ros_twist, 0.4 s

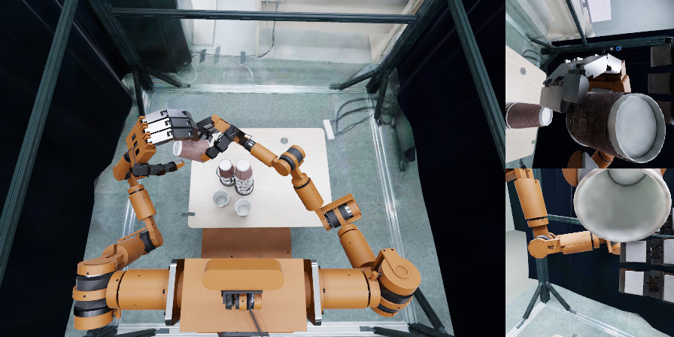R 443 162 547, -82 54 -18, -40 -32 86, 55, tips -128 -44 139, -172 -124 127, -133 -141 128, -106 -164 117. L 440 229 571, 10 -68 -73, 85 -32 41, 94, tips -131 49 137, -187 154 122, -161 182 121, -133 207 110. Camera 78 -10 1463, 32 -1 -95, 0 -100 2

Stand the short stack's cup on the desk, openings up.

right_twist: {linear: {x: 0.000, y: 0.000, z: 0.000}, angular: {x: 0.00, y: 0.00, z: 0.00}}
right_gripper: {position: 0.054}
right_thumb: {thumb_x: 0.000, thumb_y: 0.000, thumb_z: 0.000}
right_index: {index_x: 0.000, index_y: 0.000, index_z: 0.000}
right_middle: {middle_x: 0.000, middle_y: 0.000, middle_z: 0.000}
right_ring: {ring_x: 0.000, ring_y: 0.000, ring_z: 0.000}
left_twist: {linear: {x: -0.015, y: 0.034, z: 0.027}, angular: {x: 0.00, y: 0.01, z: -0.01}}
left_gripper: {position: 0.097}
left_thumb: {thumb_x: 0.001, thumb_y: -0.005, thumb_z: 0.003}
left_index: {index_x: -0.007, index_y: 0.005, index_z: -0.003}
left_middle: {middle_x: -0.007, middle_y: 0.007, middle_z: -0.003}
left_ring: {ring_x: -0.009, ring_y: 0.008, ring_z: -0.004}
